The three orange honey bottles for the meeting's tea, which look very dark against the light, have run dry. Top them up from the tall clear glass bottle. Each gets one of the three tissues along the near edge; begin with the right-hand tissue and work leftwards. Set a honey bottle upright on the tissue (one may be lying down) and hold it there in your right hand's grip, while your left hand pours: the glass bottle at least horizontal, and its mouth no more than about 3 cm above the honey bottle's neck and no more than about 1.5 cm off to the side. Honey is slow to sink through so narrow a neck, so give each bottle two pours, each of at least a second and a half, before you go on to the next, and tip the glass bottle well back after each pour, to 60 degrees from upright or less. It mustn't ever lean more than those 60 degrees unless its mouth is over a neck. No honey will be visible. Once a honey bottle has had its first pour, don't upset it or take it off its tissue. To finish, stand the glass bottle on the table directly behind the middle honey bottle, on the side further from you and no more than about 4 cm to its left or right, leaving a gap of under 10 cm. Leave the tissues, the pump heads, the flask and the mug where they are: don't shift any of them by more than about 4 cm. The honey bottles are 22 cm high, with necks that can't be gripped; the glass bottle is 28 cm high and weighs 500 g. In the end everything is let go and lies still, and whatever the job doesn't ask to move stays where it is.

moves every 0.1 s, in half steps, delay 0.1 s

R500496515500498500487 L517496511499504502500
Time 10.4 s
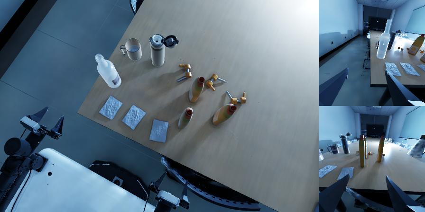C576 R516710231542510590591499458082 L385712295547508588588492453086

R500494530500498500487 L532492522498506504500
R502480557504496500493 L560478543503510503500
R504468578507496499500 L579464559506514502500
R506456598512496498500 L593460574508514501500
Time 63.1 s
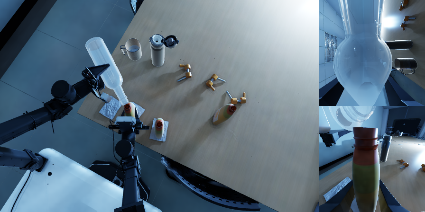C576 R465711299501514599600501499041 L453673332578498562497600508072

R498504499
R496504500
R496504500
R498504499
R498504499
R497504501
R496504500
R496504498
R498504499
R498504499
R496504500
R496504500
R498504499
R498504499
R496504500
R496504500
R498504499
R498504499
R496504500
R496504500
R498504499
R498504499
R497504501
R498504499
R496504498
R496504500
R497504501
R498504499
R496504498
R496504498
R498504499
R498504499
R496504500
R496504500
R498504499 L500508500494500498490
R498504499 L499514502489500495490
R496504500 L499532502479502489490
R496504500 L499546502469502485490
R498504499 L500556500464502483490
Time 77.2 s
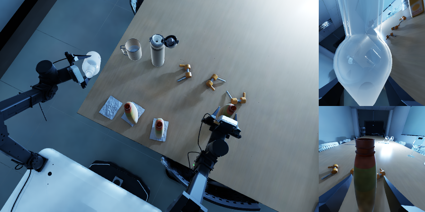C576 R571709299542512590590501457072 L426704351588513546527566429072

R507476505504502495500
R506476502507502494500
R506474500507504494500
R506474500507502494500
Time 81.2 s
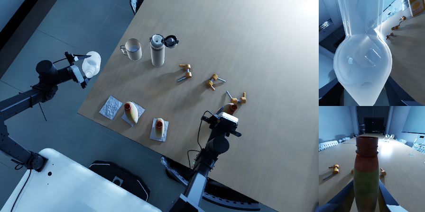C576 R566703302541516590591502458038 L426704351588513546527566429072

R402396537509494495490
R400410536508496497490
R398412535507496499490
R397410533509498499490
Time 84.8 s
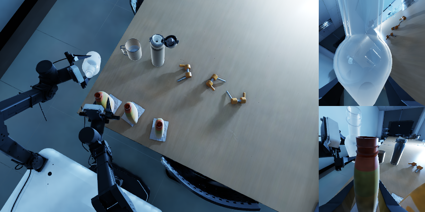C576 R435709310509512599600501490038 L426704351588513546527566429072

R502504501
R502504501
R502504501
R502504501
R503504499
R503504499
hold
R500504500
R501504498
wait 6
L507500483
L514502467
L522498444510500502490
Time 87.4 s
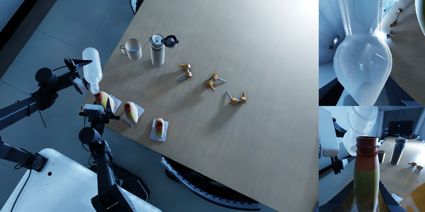C576 R435709310509512599600502490038 L430694344588507548515590459072

L492446514543496516490
L491444511543496516490
L492442509543496516490
L493442506542496513490
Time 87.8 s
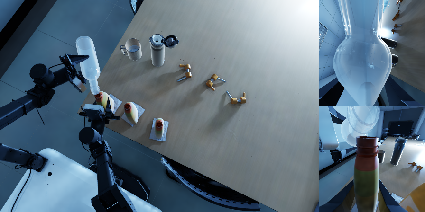C576 R435709310509512599600502490038 L430684345587503549506598483072

L497442503542496513490
L498452499536496513490
L496460498528496510490
L496476500517496505490
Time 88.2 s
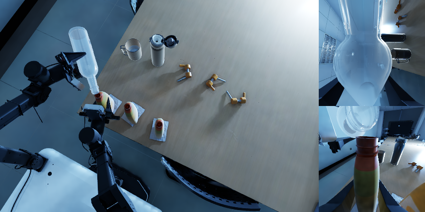C576 R435709310510512599600502490038 L430675344587499549498600504072

L497486503507496503490
L497490503
L497490503
L497488503504496500490
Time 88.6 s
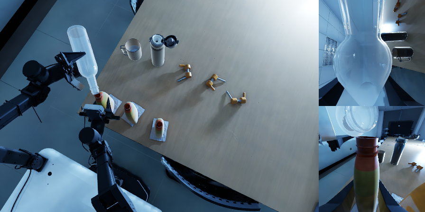C576 R435709310510512599600502490038 L430675344587500549497600506072

L497488501505496498490
L497488503505496498490
L497486503505496498490
L497488503
L497490503
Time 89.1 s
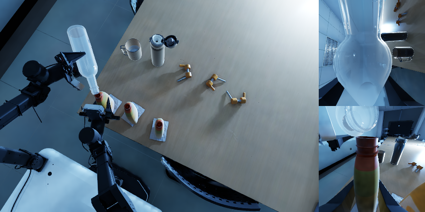C576 R435709310510512599599502490038 L430675344587499549497600507072

L497488503
L497488503
L497490503
L497490503
L497490503
L497488503
L497488503
L497490501
L497490501
L497490501
L497490501
L497490501
L497492501
L497492501
L497496501
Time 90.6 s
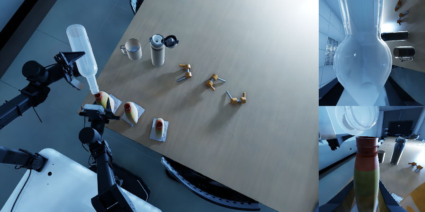C576 R435709310510512599599502490038 L430674344587498550498600508072

hold
hold
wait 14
L500510500494500500490
L501518503488502497490
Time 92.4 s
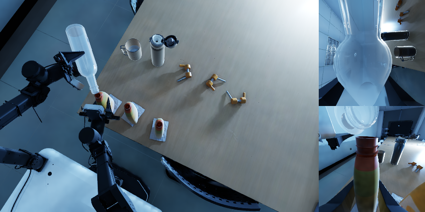C576 R435709310510512599599502490038 L429674344587498550498600507072

L501534503475502492490
L501550503464502487490
L501564503456502486490
L503564499454502485490
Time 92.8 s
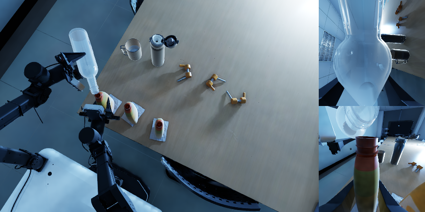C576 R435709310510512599599502490038 L429681345586501550504599490072

L505558493457502484490
L506556492457502484490
L507556488457502484490
L511556483457502484490
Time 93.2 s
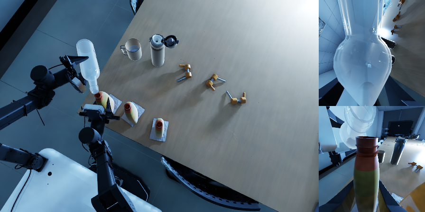C576 R435709310510512599599502490038 L429693344587507550515591461072

L513550479457502484490
L512544477459502485490
L510532482468502489490
L508524486475502492490
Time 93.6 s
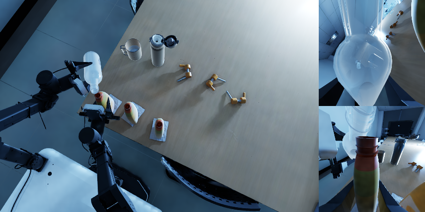C576 R435709310510512599599502490038 L430700341587510548522580444072

L503510497493502497490
L500500504506502502490
L496484514520502509490
L494474519531500513490
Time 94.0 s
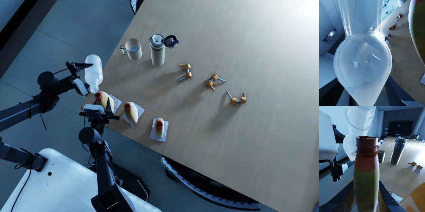C576 R435709310510512599599502490038 L430699341587509548522580445072

L493464521539500516490
L494458519541502517490
L496450516541502517490
L495448511542502518490
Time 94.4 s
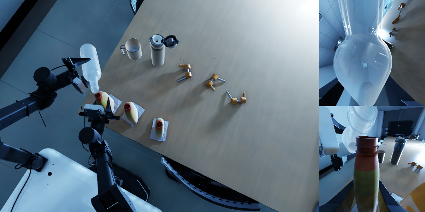C576 R435709310510512599599502490038 L429690345586505551514593467072

L500450504541502517490
L501450503541502517490
L503450499539502516490
L502450496539502516490
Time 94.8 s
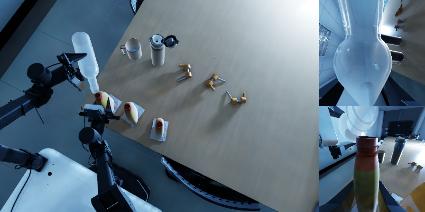C576 R435709310510512599599502490038 L429680345586500551504600492072

L502462496529502512490
L504474495521502511490
L503490497510502507490
hold
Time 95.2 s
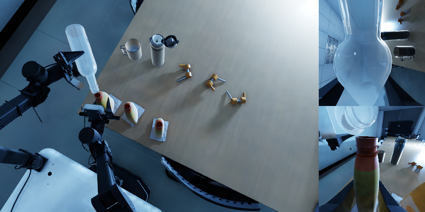C576 R435709310510512599599502490038 L429674344586498551498600508072

hold
hold
hold
hold
hold
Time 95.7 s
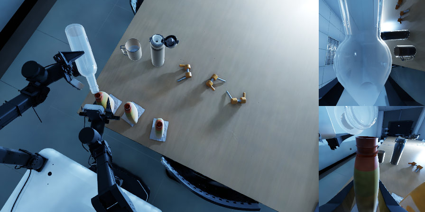C576 R435709310510512599599502490038 L429673344586498551498600508072

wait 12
L502508501494500498490
L501516503488500497490
L499532502477500493490
L499544502468500489490
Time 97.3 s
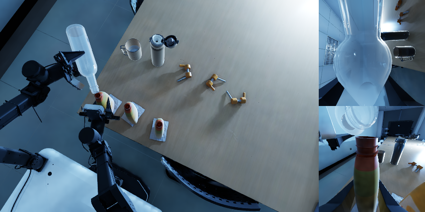C576 R435709310510512599599502490038 L429676345586500550500600501072

L500554500462500486490
L501554498461500485490
L502550494461500484490
L503548493461500484490
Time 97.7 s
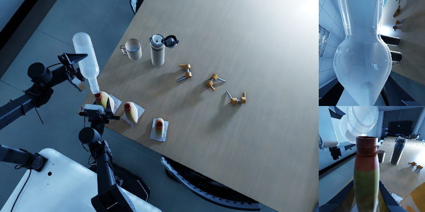C576 R435709310510512599599502490038 L429687345586505550508597476072

L505548487461500484490
L505548483459502483490
L506546481459502483490
L507542479461500484490
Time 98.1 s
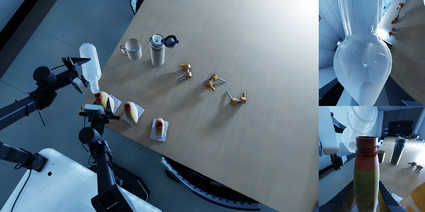C576 R435709310510512599599502490038 L430696343587509549517587454072

L509534478467502486490
L508526482472502488490
L504518486480500491490
L503514488485500494490
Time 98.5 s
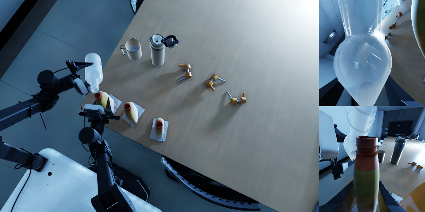C576 R435709310510512599599502490038 L431701341588511547522578441072

L504510491491500496490
L502506494
L499504497
L499506497
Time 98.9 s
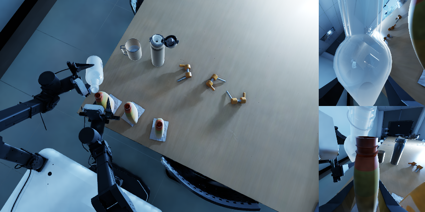C576 R435709310510512599599502490038 L431701340588511546523576439072

L499506497
L499506497
L499506497
L499504497
L499504497
L499506497
L499506497
L499506497
L499506497
L499506497
L498504499
hold
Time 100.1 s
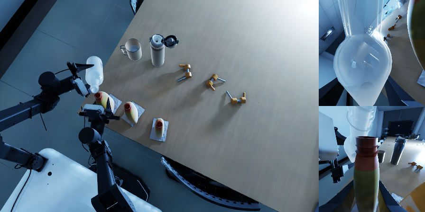C576 R435709310510512599599502490038 L431702340588511547523576439072

hold
R499502502498500499522 L506500502496506498490
R499502502499500497522 L511500505493512497490
R500500500501500498517 L523496507484524496490
R500470504509500504500 L530494511476532494490
